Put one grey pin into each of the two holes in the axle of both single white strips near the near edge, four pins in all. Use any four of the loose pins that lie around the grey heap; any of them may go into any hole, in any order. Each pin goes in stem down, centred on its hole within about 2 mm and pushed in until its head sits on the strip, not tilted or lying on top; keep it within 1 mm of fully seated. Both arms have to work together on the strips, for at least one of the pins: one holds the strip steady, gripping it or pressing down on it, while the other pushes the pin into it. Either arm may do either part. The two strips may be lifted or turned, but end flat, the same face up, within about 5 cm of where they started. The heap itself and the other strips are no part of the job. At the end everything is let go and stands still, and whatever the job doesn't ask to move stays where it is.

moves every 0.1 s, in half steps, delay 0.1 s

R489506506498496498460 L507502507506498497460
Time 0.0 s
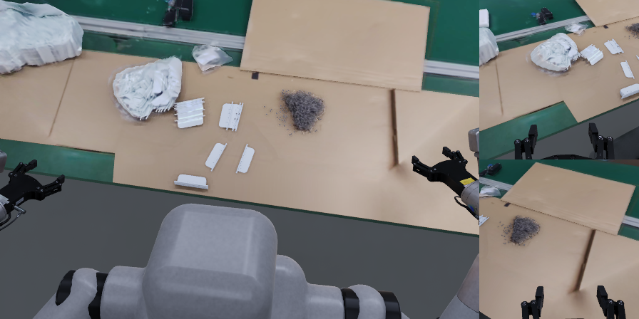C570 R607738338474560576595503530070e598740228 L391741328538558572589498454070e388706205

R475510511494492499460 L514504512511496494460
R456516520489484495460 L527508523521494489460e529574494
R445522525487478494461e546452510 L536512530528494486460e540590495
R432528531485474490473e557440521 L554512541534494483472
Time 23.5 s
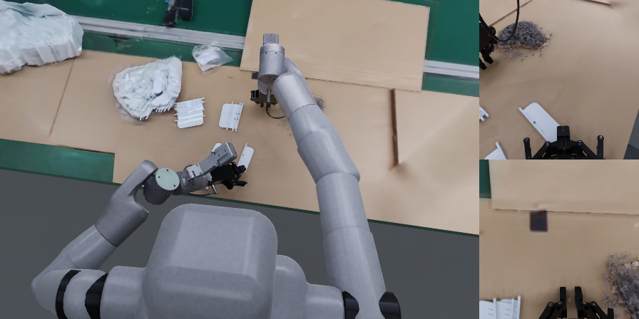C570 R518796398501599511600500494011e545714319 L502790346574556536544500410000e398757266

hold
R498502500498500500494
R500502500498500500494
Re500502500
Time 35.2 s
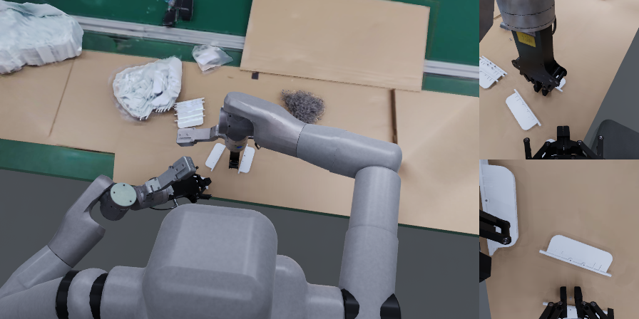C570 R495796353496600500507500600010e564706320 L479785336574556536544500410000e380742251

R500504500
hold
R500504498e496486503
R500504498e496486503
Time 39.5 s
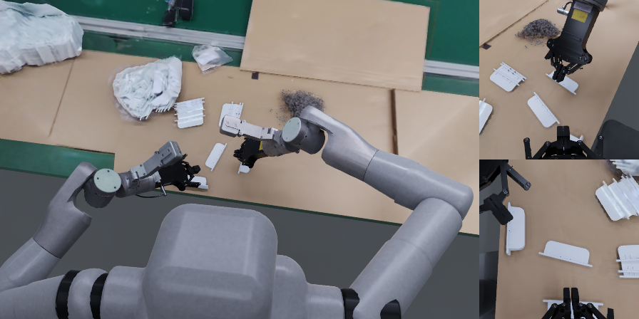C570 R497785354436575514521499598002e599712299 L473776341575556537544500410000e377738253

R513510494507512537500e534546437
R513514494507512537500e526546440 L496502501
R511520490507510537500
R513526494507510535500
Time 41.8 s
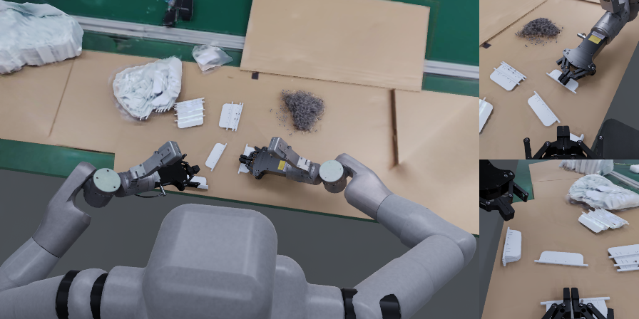C570 R499792354411534530532500595002e603727284 L472776341574556536544500410000e377738253

R502506500
R502506500
R500504498
R500504498
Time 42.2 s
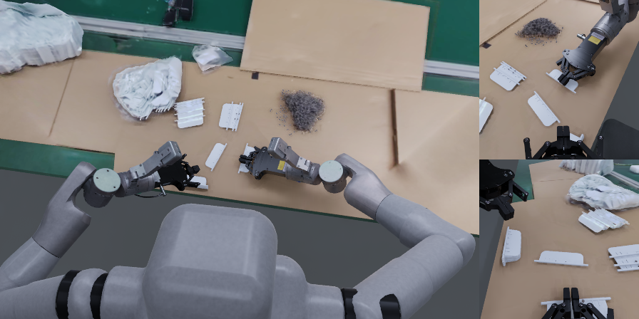C570 R499792354411534530532500595002e603727284 L472776341574556536544500410000e377738253

R500504498
R500504500
R502504500
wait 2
R502502498
hold
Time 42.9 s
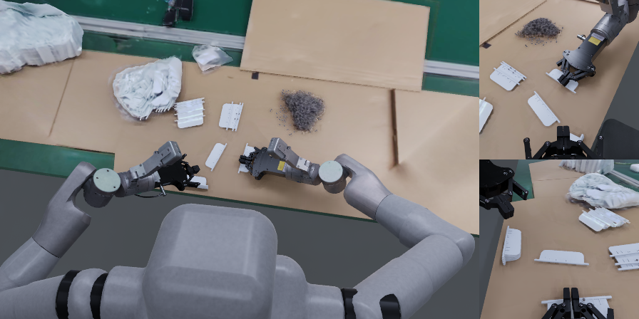C570 R499793354411534530532500595002e602727284 L472776341574556536544500410000e377738253

R500502500
hold
R502504500
hold
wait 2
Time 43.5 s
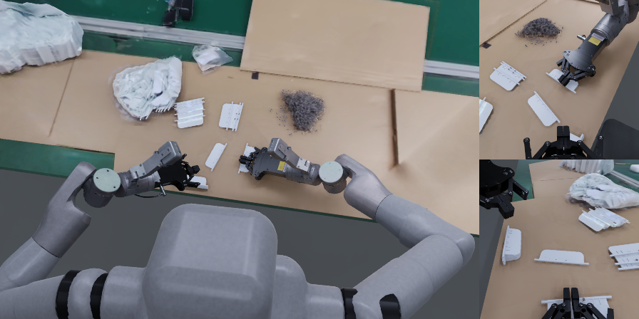C570 R499793354411534530532500595002e602727284 L472776341574556536544500410000e377738253

hold
R500502500500500500508
R500502500500500500508
R502500500498500500507
R502500500
R504496501
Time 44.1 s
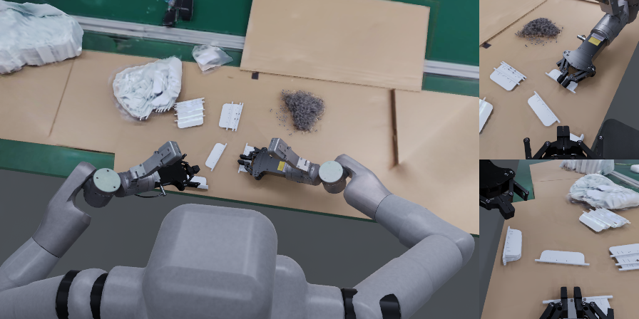C570 R499793354411534530532500595010e602727284 L472776341574556536544500410000e377738253

R506492501
R507492509
R508492515
R506494515
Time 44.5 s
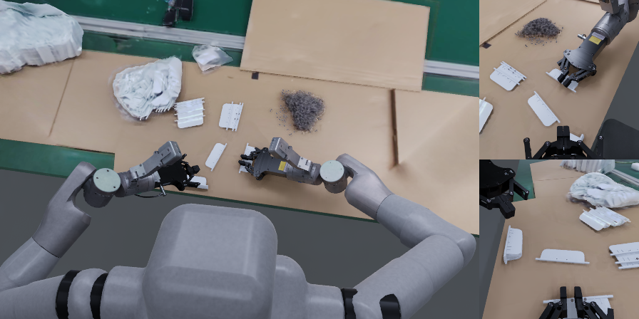C570 R500793354411535530532501595010e603727284 L472776341574556536544500410000e377738253

R501496510
R499498506
R499498506
R499500504
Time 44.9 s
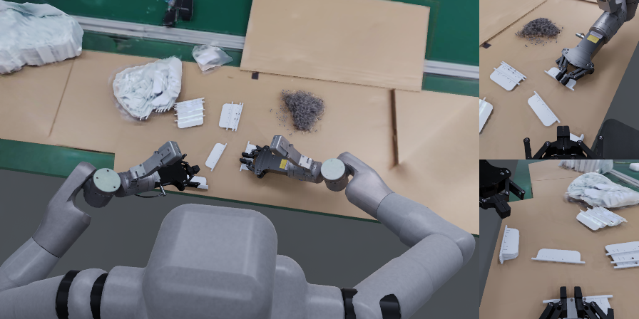C570 R500793355411534530532501595010e602727284 L472776341574556536544500410000e377738253

hold
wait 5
R502498502
R502494502 L505502505
R500492502 L511504511
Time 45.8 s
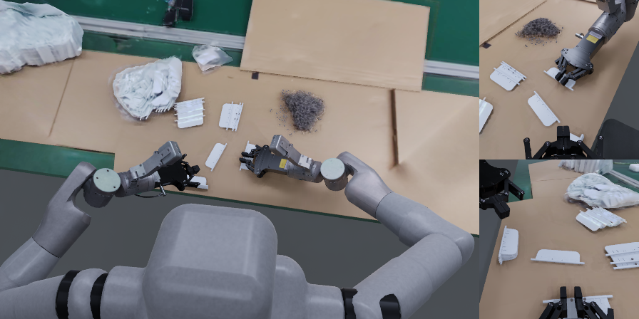C570 R500793355411534530532501595010e602727284 L472777341574556536544500410000e378739254

R500486502 L518516518
R500482502 L522528525
R506474513499512494500 L526538529
R510468527496524488500 L528542531
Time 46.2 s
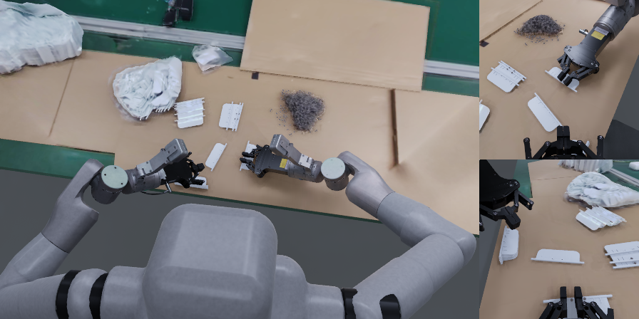C570 R502792357414538533536501593010e604726284 L476782346574556536544500410000e381743257

R515466536494536483500 L525538525
R518472546489544477500 L519532520
R516474546485546478500 L512522513
R514474549483546478500e481518513 L509516507
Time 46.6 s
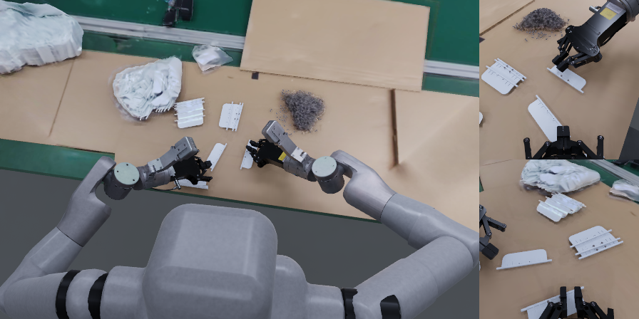C570 R508790366437556554565500576010e605724284 L480790349574556536544500410000e385747261

R509476549482546482500e467532523 L504506503
R504482546478546487500
R506490546476546487500 L502498502
R507488554476546489500
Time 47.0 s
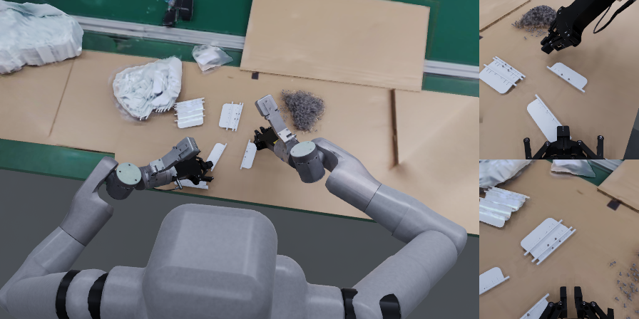C570 R514789376469574560588499547010e596729289 L480791349574556536544500410000e386748261

R507488554475546493500
R509490555475548495500e407534547
R512494557473548497500e404522549
R507504552470548502500
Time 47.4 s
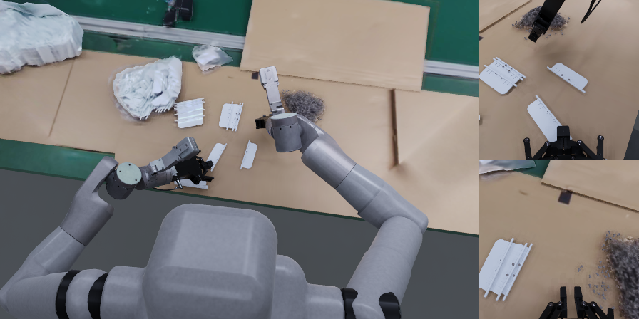C570 R520790386495587549599499512010e581734299 L480790350574556536544500410000e386748261

R508504547476540503500
R506500544482534504500
R504506530488524504500
R499508522492514503500e479474525
